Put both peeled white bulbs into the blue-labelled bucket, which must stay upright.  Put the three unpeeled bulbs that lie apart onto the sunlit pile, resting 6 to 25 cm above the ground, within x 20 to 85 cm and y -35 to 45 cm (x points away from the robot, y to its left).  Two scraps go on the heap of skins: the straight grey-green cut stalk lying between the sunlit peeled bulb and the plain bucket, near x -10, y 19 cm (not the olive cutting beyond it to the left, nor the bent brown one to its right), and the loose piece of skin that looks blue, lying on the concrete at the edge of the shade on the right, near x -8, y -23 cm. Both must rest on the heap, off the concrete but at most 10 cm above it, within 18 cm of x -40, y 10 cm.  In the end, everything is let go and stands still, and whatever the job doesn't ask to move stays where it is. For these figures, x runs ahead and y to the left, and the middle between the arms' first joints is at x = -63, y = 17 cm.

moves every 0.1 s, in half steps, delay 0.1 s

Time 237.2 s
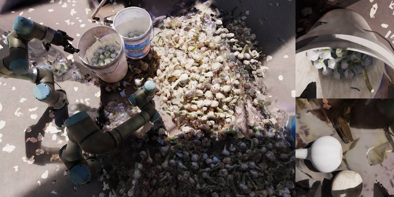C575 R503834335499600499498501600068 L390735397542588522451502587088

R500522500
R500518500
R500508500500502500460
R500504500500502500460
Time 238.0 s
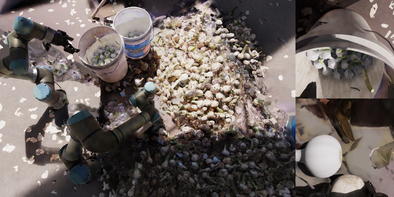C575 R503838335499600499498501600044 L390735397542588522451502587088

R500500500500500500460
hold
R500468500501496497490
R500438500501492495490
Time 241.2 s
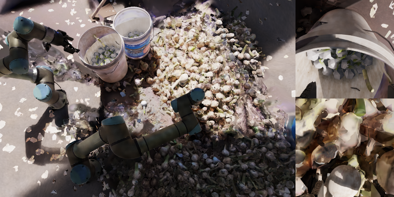C575 R588797324526595515449500586062 L390735397542588522451502587087

hold
hold
R495472496
R489444493
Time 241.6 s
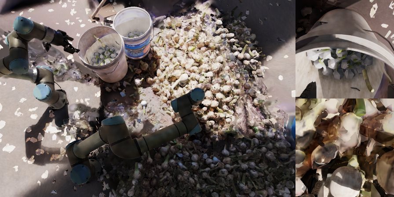C575 R588797323526595515449500586062 L390735397542588522451502587087

R458422467499508503500
R434422446499516505500
R405466421497528511500
R399504413498532513500
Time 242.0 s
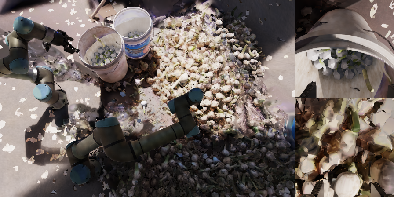C575 R579786317524596513455499589062 L390735397542588522451502587087

R393534407497536515500
R396532408496536514500
R397540410496536514500
R397546410496536514500
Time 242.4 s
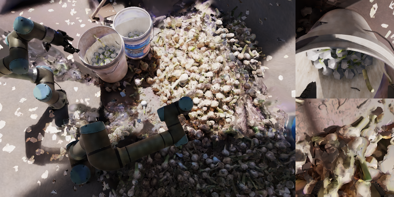C575 R560792301516598506475498597062 L390735397542588522451502587087

R400552412497536515500
R401554414497536515500
R402558416499534514500
R403560417499534514500
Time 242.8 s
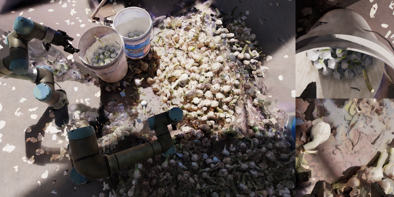C575 R541803285507600502498499600062 L390735397542588522451502587087

R420552431498530513500
R435542443497526511500
R466520469498514504500
R485504486
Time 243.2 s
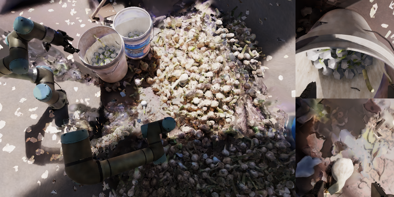C575 R527812273499600500516500599062 L390735397542588522451502587087

R502494499
R500496500
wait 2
R500496500
hold
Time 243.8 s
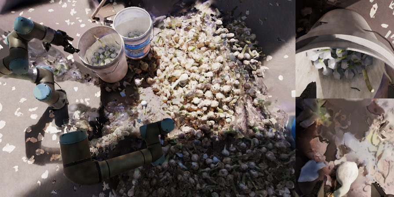C575 R526813272500600499517501598062 L390735397542588522451502587087

hold
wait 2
R501524502500496500500
R501546502500492500500
R502578503501488502500
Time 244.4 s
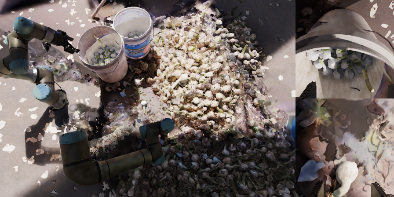C575 R526814272500600499516501599062 L390735397542588522451502587087

R501590502501490502500
R501588502501494502500
R500574500
R500552500
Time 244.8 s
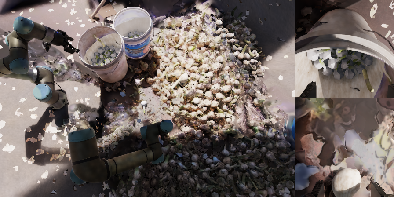C575 R526829273499600500511500599062 L390735397542588522451502587087

R499540498
R500524500
R500520500
R502510499500500500460
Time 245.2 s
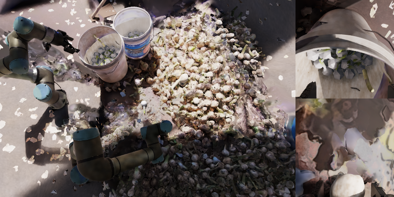C575 R526835273499600500511500599062 L390735397542588522451502587087

R499506498500500500460
R499502498500500500460
R500502500500500500460
R502500499500500500460
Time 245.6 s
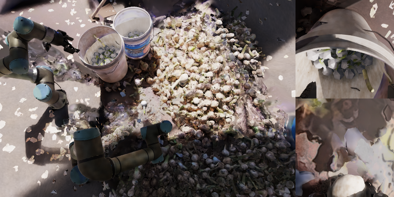C575 R526836273499600500511500599045 L390735397542588522451502587087

R502500499500500500460
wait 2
R502466499501496497490
R500432500501492495490
R515382505503486489490
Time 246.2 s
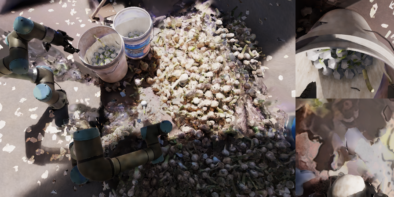C575 R526833273500600500509500600045 L390735397542588522451502587087

R530362512504482486490
R568362525505480485490
R592378535504480486490
R616396544505480488490
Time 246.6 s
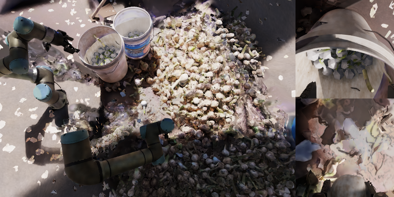C575 R534810275508600503499497600044 L390735397542588522451502587087

R617406545505480488490
R628422548505480488490
R633434550504480486490
R642462554504480486490
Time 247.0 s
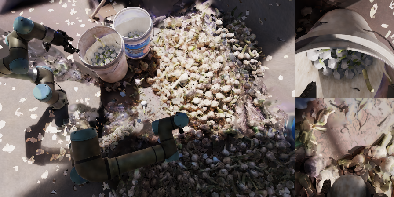C575 R557792283516598507486495599044 L390735397542588522451502587087

R646476556504480486490
R648494555505480488490
R648494555505480488490
R637518552503482489490
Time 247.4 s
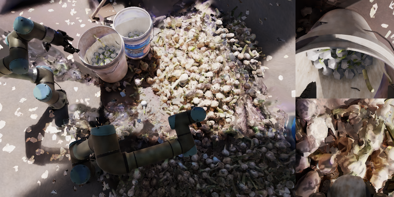C575 R584788293523597512473495596044 L390735397542588522451502587087

R629536547503484489490
R587564535501490495490
R557578527502494496490
R520568511
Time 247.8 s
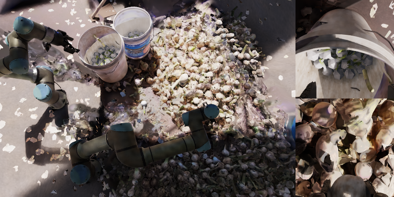C575 R605795301528595516464495593044 L390735397542588522451502587087

R508544507
R498522504
R498518504
R499510503498500501518
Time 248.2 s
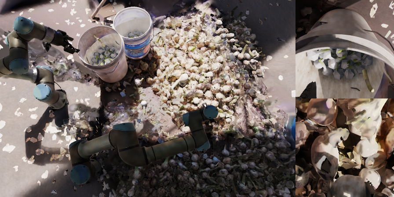C575 R607802301528595516464495593044 L390735397542588522451502587087

R498508501499500503518
R499504503501500502518
R498504504500500500511
hold
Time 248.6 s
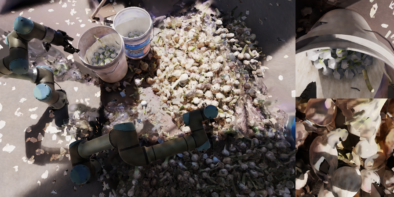C575 R607803302528595516464494593062 L390735397542588522451502587087

hold
hold
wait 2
R494470497
R488440491
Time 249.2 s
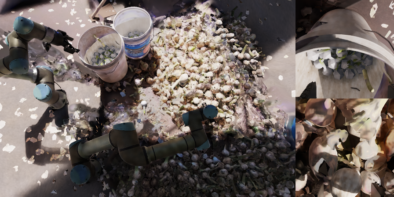C575 R607803302528595516464495593062 L390735397542588522451502587087

R455418471500508504488
R427418454501516506488
R395454434499528510490
R383488429498534513500
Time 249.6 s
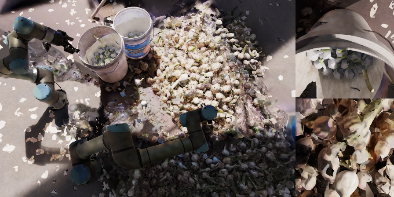C575 R597791297526596514470494595050 L390735397542588522451502587087

R374516423497538515500
R375514425499538514500
R378524425498538513500
R378530425498538513500
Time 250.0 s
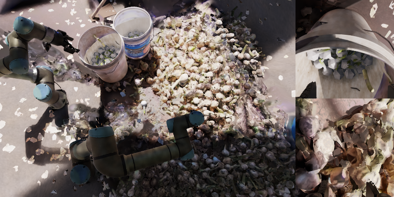C575 R574792283519598508493493600050 L390735397542588522451502587087

R381540426499538514500
R382548428499538514500
R385556430499538514500
R386558432498536513500
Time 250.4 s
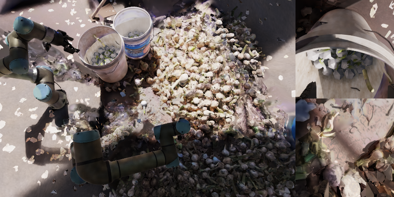C575 R549802269511599503521495598050 L390735397542588522451502587087

R386560432499536514500
R386560432499536514500
R400552440498534513500
R418544451499528510500
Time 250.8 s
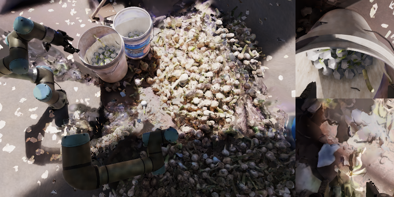C575 R531811258503600501540498592050 L390735397542588522451502587087

R458524471499516505500
R483510487499506503500
hold
hold
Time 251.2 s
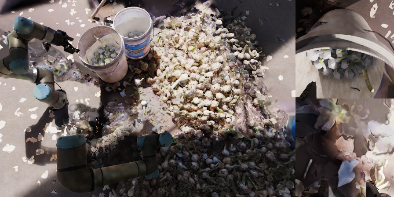C575 R523816254499600500549500587050 L390735397542588522451502587087

hold
R500522500
R501544502
R501572502
R500584500
R499582498
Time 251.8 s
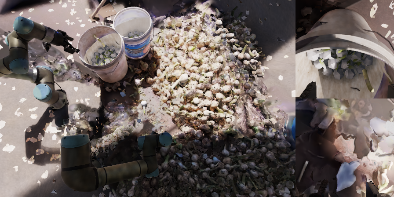C575 R523824254499600500549500587050 L390735397542588522451502587087

R497570499
R500548500
R500536500
R500522500
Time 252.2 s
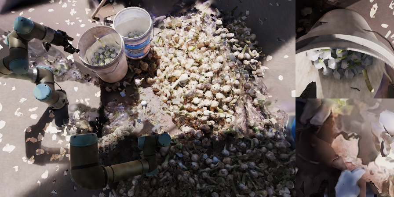C575 R523836254499600500549500587050 L390735397542588522451502587087

R497518499
R497512499
R499512498
R500508500500500500460
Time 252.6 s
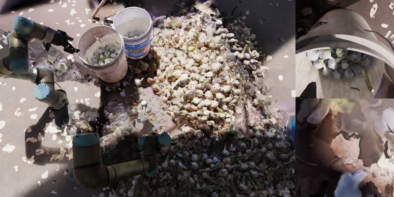C575 R523838254499600500549500587050 L390735397542588522451502587087

R500506500500500500460
R499502498500500500460
R497502499500500500468
R500500500
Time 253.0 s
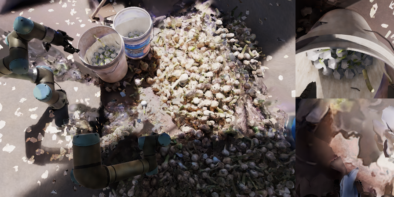C575 R523838254500600500549500587018 L390735397542588522451502587087

R500500500500500500504
R497494499
R497494499
R497496499
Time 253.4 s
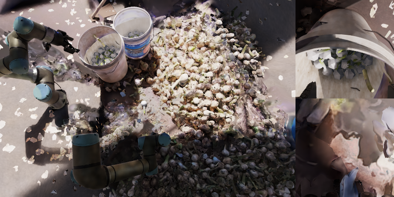C575 R523837254500600500549500587020 L390735397542588522451502587087

hold
hold
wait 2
R500498500500500500480
R500498500500500500480
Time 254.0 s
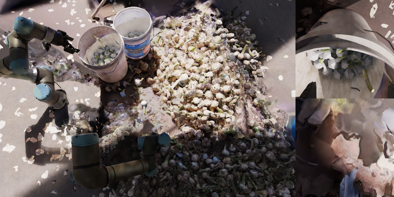C575 R523837254500600500549500587020 L390735397542588522451502587087

R500498500500500500481
R500498500500500500485
R500500500500500500486
R500500500500500500486
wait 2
R493472504500492500490
R485444506500484500490
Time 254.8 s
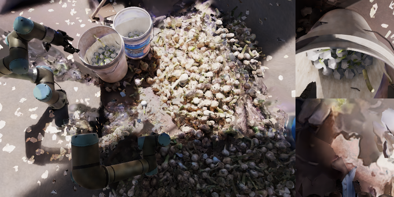C575 R523836254500600500548500587014 L390735397542588522451502587087

R461408516500470500490
R439396522500462500490
R403418536500458500490
R381452542500458500490
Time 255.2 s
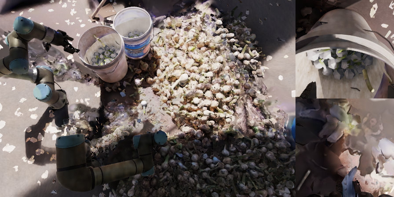C575 R515821257500600500531500595014 L390735397542588522451502587087

R366482548500460500490
R366488548500460500490
R364492549500462500490
R364492549500462500490
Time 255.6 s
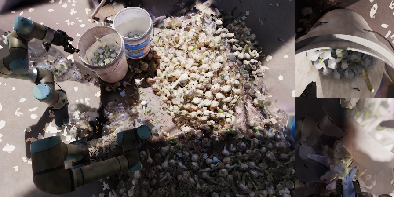C575 R488816266500600500503500600014 L390735397542588522451502587087

R363494547500462500490
R365494546500462500490
R363494547500462500490
R364494549500462500490
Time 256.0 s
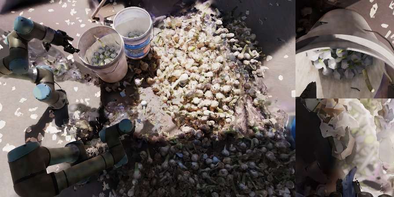C575 R466815274500600500482500598014 L390735397542588522451502587087

R369506546500462500490
R376516542500464500490
R413544530500476500490
R448560519500486500490
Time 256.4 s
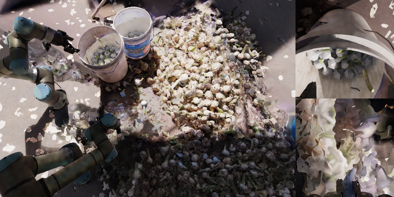C575 R443817282500600500460500592014 L390735397542588522451502587087

R482558506
R492538502
R500522500
R500516500
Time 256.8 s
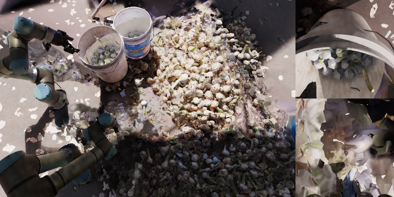C575 R439825283500600500457500590013 L390735397542588522451502587087

R500508500498500501529
R500504500498500501529
R500502500500500500529
R500502500500500500518
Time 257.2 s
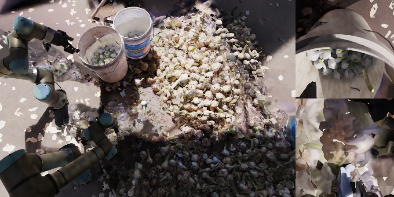C575 R439827283500600499456500590031 L390735397542588522451502587087

R500502500500500500506
hold
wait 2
R500472500
R500444500
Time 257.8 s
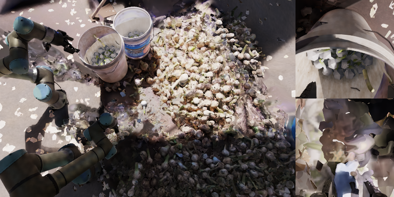C575 R439827283500600499456500590042 L390735397542588522451502587087

R514418531500500500494
R526418561500500500494
R542448600500502500494
R549484615
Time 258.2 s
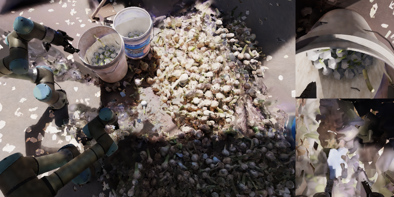C575 R442814290500600499457500590036 L390735397542588522451502587087

R554508628
R557508629
R557508629
R556508627500502500500
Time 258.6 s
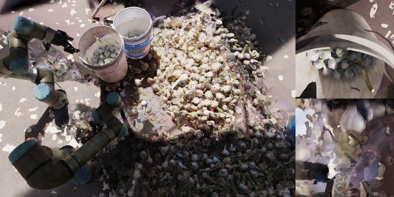C575 R452813313500600499457500590036 L390735397542588522451502587087

R554508628
R553508627
R547508612
R542506596
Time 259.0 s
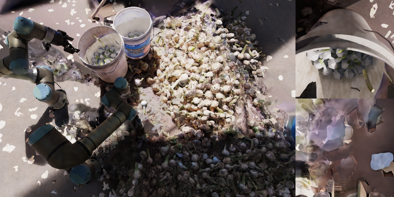C575 R462814337500600500458500591036 L390735397542588522451502587087

R524504553
R509502523
hold
hold
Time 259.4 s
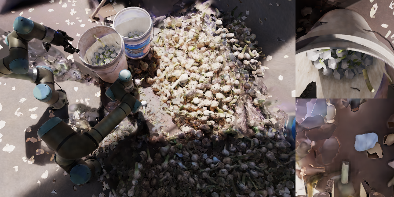C575 R466815346500600499458501591036 L390735397542588522451502587087

hold
R500522500
R502542499
R502572499
R501582497
R501580497
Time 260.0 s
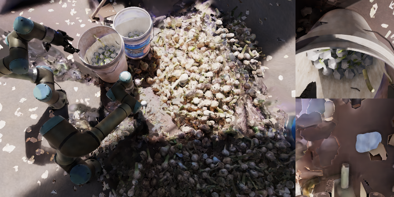C575 R466823346500600500458500591036 L390735397542588522451502587087

R501568497
R502548499
R502536499
R502522499
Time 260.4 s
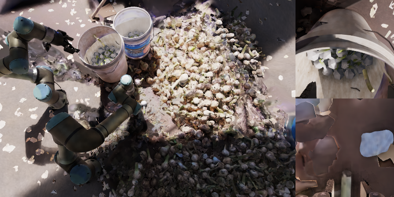C575 R466834346500600499458500591036 L390735397542588522451502587087

R501518497
R501514497
R502514499
R502510499500502500464
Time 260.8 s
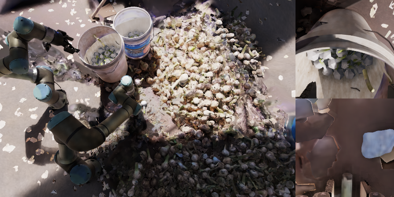C575 R466837346500600499458500591036 L390735397542588522451502587087

R502504499500502500464
R502502499500502500466
R502500499500500500482
R502500499500500500489
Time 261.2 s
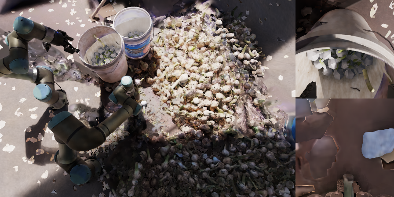C575 R466838346500600499459500591011 L390735397542588522451502587087

R502500499500500500489
R500500500500500500489
hold
R497466495500494500490
R495434491500490500490
R482392469500482500490
R473378449500476500490
